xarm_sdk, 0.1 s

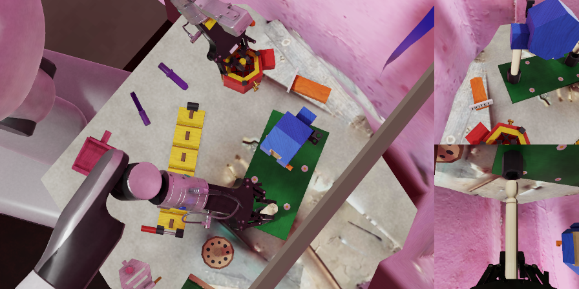R 513 -87 176, 83 13 -54, -16 99 0, 18. L 391 187 78, 67 -27 -69, -39 -92 -1, 13. Camera 459 -202 1343, -5 17 -98, 96 29 0
right.set_servo_cartesian([512.6, -87.1, 176.1, -179.9, 57.6, -170.8])
right.set_gripper_position(221)
left.set_servo_cartesian([390.6, 186.7, 78.2, -179.0, -46.4, -23.7])
left.set_gripper_position(154)

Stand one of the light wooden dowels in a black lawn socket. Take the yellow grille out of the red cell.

right.set_servo_cartesian([508.5, -87.8, 172.1, -179.9, 57.5, -170.4])
right.set_gripper_position(0)
left.set_servo_cartesian([390.6, 186.7, 78.2, -179.0, -46.4, -23.6])
left.set_gripper_position(0)
